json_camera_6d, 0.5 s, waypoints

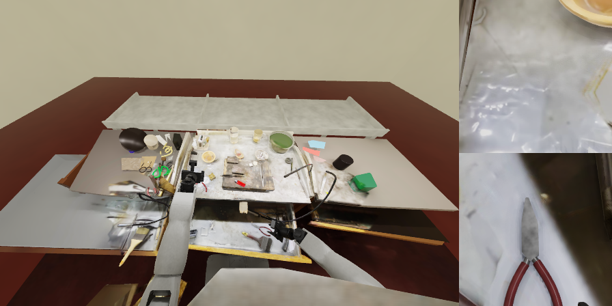R 272 514 873, -61 24 76, 44 -70 57, 40. L -230 127 846, -9 -20 98, 99 10 12, 89. Base. Camera 1114, 0 -63 -77
{"right": {"position": [0.272, 0.514, 0.873], "rotation": [-0.660, -0.678, -0.322, 0.437, -0.696, 0.570], "gripper": 0.040}, "left": {"position": [-0.230, 0.127, 0.846], "rotation": [0.121, -0.975, -0.186, 0.988, 0.100, 0.116], "gripper": 0.089}, "base": [0.000, 0.000, 0.000]}

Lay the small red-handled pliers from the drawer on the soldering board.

{"right": {"position": [0.275, 0.535, 0.898], "rotation": [-0.662, -0.675, -0.327, 0.433, -0.700, 0.568], "gripper": 0.046}, "left": {"position": [-0.230, 0.127, 0.846], "rotation": [0.121, -0.975, -0.186, 0.988, 0.100, 0.116], "gripper": 0.089}, "base": [0.000, 0.000, 0.000]}
